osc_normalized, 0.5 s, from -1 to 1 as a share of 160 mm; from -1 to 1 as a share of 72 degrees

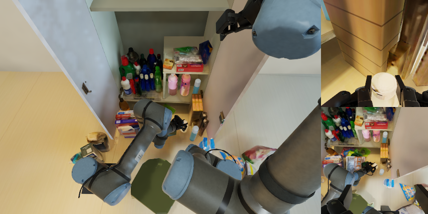R 251 -237 1168, 47 2 -88, 3 -100 -1, 88. L 504 -202 167, 54 -64 -55, -77 -64 0, 34. Camera -169 -44 1474, 53 3 -85, 3 -100 -2

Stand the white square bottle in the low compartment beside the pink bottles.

[0.000, 0.000, 0.000, 0.000, 0.000, 0.000, -1.00, 0.063, -0.001, 0.165, 0.001, 0.000, 0.053, 1.00]
